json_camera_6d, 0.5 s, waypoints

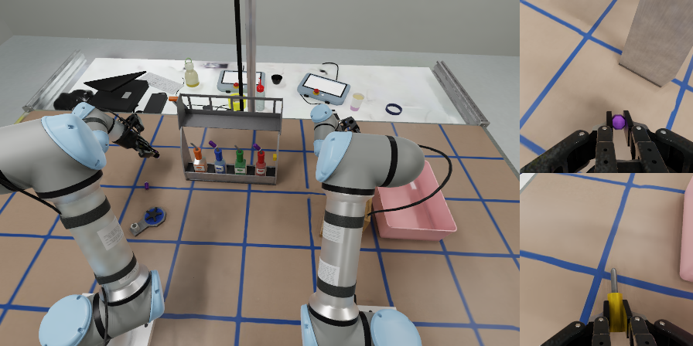R 394 -93 1242, 54 41 73, 25 75 -61, 18. L -435 -81 1145, 50 38 78, 46 64 -61, 16. Camera 949, 1 -63 -78
{"right": {"position": [0.394, -0.093, 1.242], "rotation": [0.802, -0.511, -0.308, 0.248, 0.755, -0.607], "gripper": 0.018}, "left": {"position": [-0.435, -0.081, 1.145], "rotation": [0.731, -0.666, -0.147, 0.462, 0.642, -0.612], "gripper": 0.016}}

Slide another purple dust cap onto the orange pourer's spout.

{"right": {"position": [0.394, -0.093, 1.242], "rotation": [0.802, -0.511, -0.309, 0.250, 0.757, -0.604], "gripper": 0.000}, "left": {"position": [-0.308, -0.148, 1.016], "rotation": [0.338, -0.927, -0.165, 0.533, 0.333, -0.778], "gripper": 0.000}}
